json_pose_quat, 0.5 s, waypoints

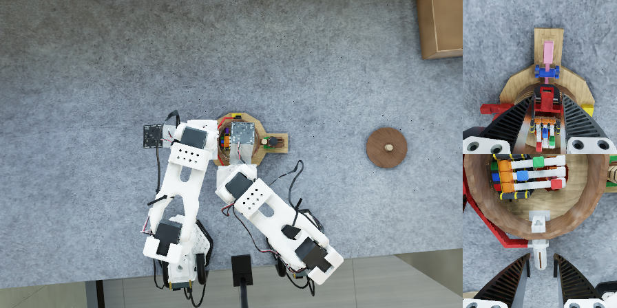R 117 -20 69, 0 -2 -100, -11 -99 2, 16. L 199 39 72, 1 -3 -100, 99 -10 1, 18. Camera 156 -9 696, 1 1 -100, -10 -100 -1
{"right": {"position": [0.117, -0.020, 0.069], "rotation": [0.011, 0.999, -0.053, 0.001], "gripper": 0.016}, "left": {"position": [0.199, 0.039, 0.072], "rotation": [0.012, 0.742, 0.670, -0.005], "gripper": 0.018}}

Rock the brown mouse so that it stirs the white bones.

{"right": {"position": [0.125, -0.029, 0.108], "rotation": [-0.010, 0.995, -0.100, 0.022]}, "left": {"position": [0.207, 0.074, 0.060], "rotation": [0.010, 0.733, 0.680, -0.006], "gripper": 0.015}}
